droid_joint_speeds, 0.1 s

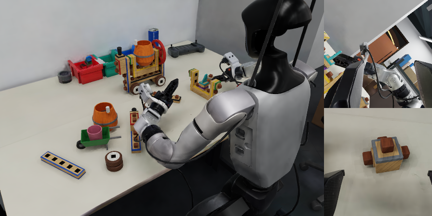R joints -27 -51 6 10 47 37 6, 402 -273 51, 85 12 -51, 14 -99 -1, 75. L joints -29 36 -12 13 -88 39 -53, 314 59 162, 34 -86 38, -62 10 78, 44. Camera -325 574 625, 67 -49 -57, -59 -81 0

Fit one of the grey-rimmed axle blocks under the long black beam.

[-0.35, 0.21, 0.23, 0.60, -0.28, -0.25, 0.17, 0.07, 0.00, 0.00, 0.00, 0.00, 0.00, 0.00, 0.00, 0.45]
